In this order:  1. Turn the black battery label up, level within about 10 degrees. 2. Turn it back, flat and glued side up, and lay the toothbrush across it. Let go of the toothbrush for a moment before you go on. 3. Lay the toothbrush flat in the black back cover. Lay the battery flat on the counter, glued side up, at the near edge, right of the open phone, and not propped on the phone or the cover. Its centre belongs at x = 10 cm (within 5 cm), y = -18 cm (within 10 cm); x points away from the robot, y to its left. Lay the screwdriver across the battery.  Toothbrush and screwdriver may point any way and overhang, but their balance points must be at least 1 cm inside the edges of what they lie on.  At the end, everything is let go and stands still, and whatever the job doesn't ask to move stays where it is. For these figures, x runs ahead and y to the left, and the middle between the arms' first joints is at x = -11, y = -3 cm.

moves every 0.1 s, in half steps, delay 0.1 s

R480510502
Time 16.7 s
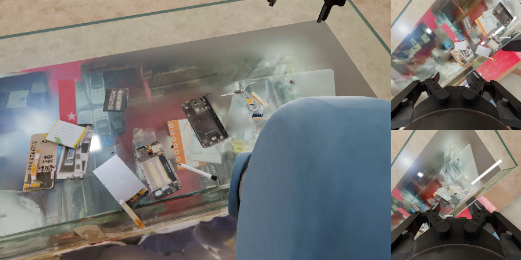C557 R546599379498600499587501451085 L401599343500600499588500453085

R458522504
R420544509500496500500
R397558511500494500500
R375570513500486500500
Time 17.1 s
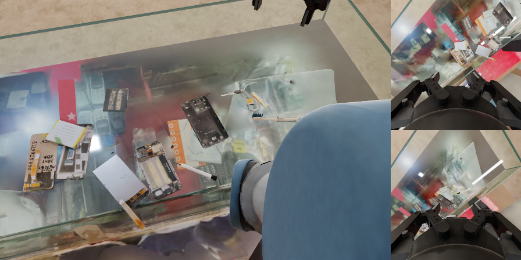C557 R537604381498600500588501452085 L401599343500600499588500453085

R371574514498484500500
R367578512498478498500
R369578512498478498500
R368578510500476498494
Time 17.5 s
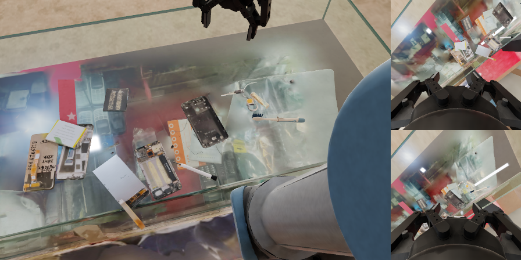C557 R513616384499600500593501462085 L401599343500600499588500453085

R369576512500476500494
R369576512500476500490
R369576514500476498500
R371578514500476498493
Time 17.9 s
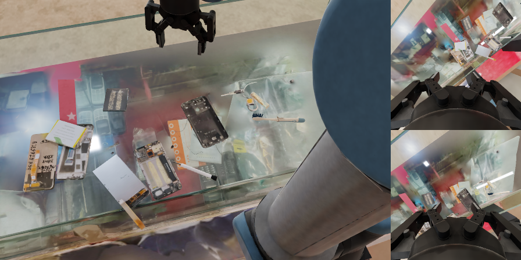C557 R486631387499600500598501478075 L401599343500600499588500453085

R371580514500476498500
R373582514500478500500
R373584514500478498500
R385590512500484498500
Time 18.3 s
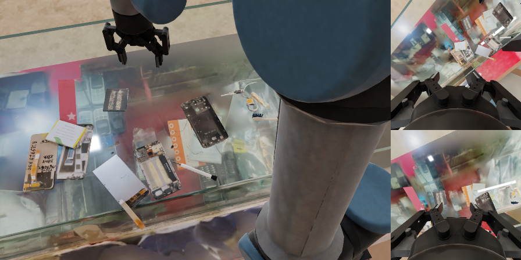C557 R462646390499600500600501493072 L401599343500600499588500453085

R395596511500488498500
R434590505
R466578502
R496546498
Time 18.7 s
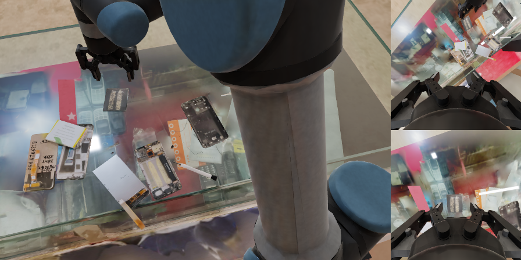C557 R448660392500600500600500498072 L401599343500600499588500453085

R500522498
R504506496
R504506496
R504506496
R502504496
R502504498
R502504498
hold
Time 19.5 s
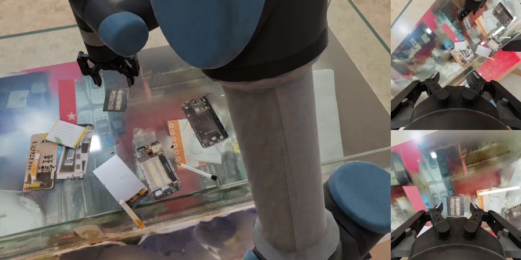C557 R448664392500600500600500498072 L401599343500600499588500453085

hold
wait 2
R495520494500498500500
R493540491
R493544491
